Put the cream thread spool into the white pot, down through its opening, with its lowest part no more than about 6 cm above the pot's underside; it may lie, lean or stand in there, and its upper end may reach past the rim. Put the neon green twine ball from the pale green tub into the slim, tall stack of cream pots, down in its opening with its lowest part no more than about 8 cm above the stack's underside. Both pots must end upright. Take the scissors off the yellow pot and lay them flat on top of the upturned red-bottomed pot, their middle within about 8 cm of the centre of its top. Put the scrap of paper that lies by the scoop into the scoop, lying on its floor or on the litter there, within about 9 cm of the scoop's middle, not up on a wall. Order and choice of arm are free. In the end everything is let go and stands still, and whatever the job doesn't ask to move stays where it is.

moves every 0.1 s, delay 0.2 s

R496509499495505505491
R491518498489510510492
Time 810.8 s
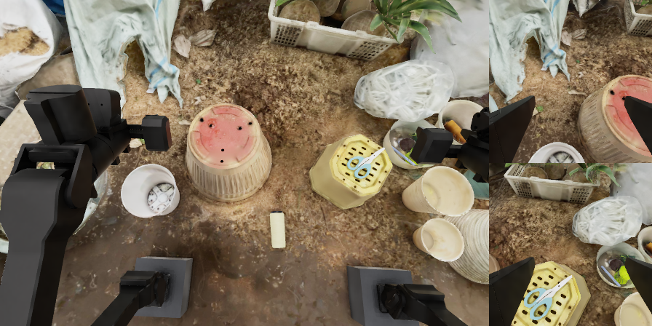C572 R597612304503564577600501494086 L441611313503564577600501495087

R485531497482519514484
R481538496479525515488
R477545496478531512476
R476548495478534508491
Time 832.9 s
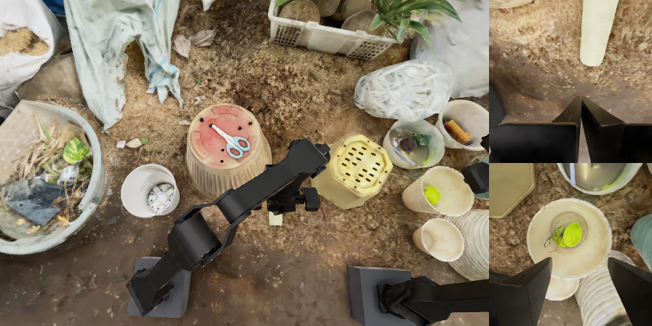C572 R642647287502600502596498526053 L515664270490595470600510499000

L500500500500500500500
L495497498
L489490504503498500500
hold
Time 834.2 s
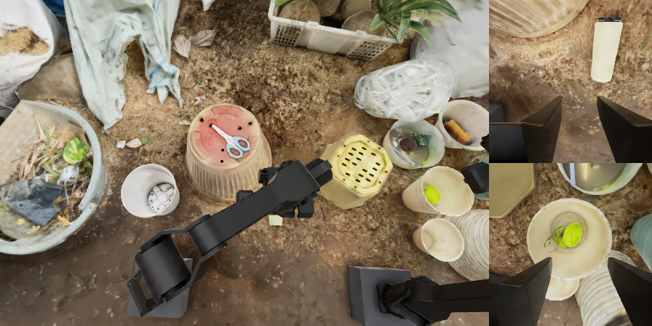C572 R642647287502600502596498526053 L513669270488599500599512498044

L515526499524500493505
L511520499517500494500
L505509500509500497500
L501503500
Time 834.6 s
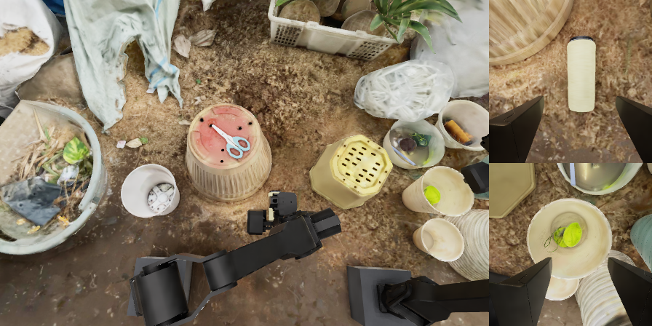C572 R642647287502600502596498526053 L521683269497592540600505497068

hold
hold
hold
hold
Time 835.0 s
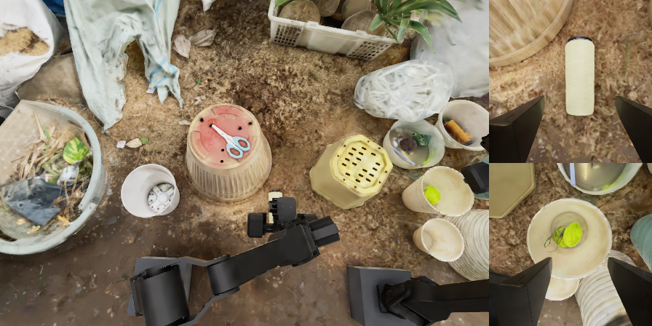C572 R642647287502600502596498526053 L521684269498591542600504497068

hold
L503516502499499499500
L505532503
L502540501
L501538500
L500527499
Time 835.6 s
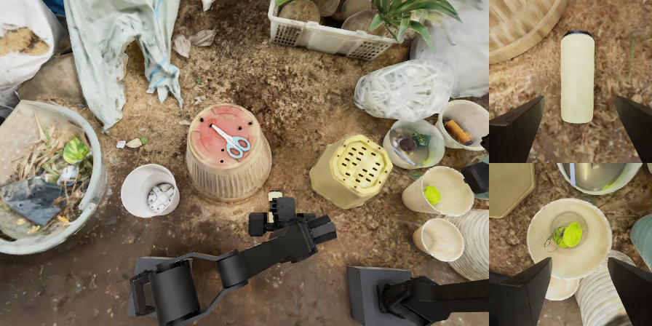C572 R642647287502600502596498526053 L522691270498591542600503497068

L500517499
L499507499500500500460
L499503500500500500460
L499501499499500500460
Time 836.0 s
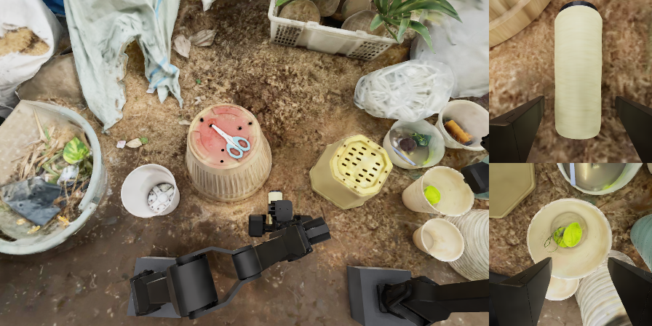C572 R642647287502600502596498526053 L522701270498591542600503497054

L500500500500500500463
L500501500500500500464
L500501499500500500464
hold
